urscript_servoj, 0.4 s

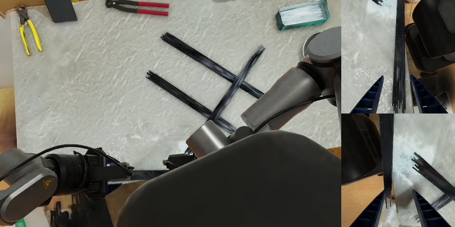R joints -58 -47 94 -132 136 -82 125, 148 -126 43, -1 -5 -100, 95 -31 0, 52. L joints -53 65 -83 -111 -92 -40 -29, 223 120 43, -15 -47 -87, -95 31 0, 52. Camera 144 -4 877, 20 -9 -97, -40 -92 0
servoj([-1.0191, -0.8152, 1.6411, -2.2974, 2.3719, -1.4388, 2.1800]) # right
rq_move(124) # right
servoj([-0.9224, 1.1365, -1.4570, -1.9406, -1.6047, -0.6924, -0.5056]) # left
rq_move(125) # left

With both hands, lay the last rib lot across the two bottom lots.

servoj([-1.0740, -0.7377, 1.7271, -2.2763, 2.3808, -1.4132, 2.3147]) # right
rq_move(122) # right
servoj([-0.9113, 1.1375, -1.4506, -1.8868, -1.5335, -0.7098, -0.3784]) # left
rq_move(121) # left
